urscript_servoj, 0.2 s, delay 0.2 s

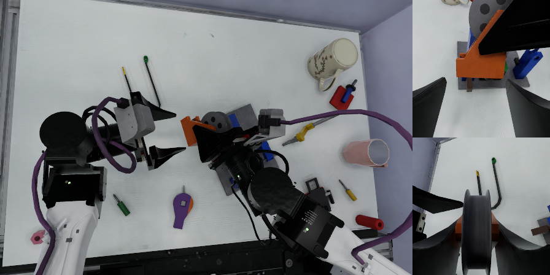R joints 52 103 83 -3 27 46, 370 86 224, 86 38 -35, 14 -83 -54, 35. L joints 0 93 53 31 75 -3, 369 145 208, 26 -96 -4, -95 -26 19, 72. Camera 297 199 700, 12 -23 -97, -2 -97 23
servoj([0.9112, 1.7927, 1.4405, -0.0551, 0.4652, 0.8096]) # right
rq_move(146) # right
servoj([0.0054, 1.6253, 0.9211, 0.5479, 1.3091, -0.0499]) # left
rq_move(31) # left

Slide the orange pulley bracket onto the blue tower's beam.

rq_move(255) # right
servoj([0.0541, 1.5788, 0.9010, 0.4771, 1.3576, 0.0128]) # left
rq_move(29) # left
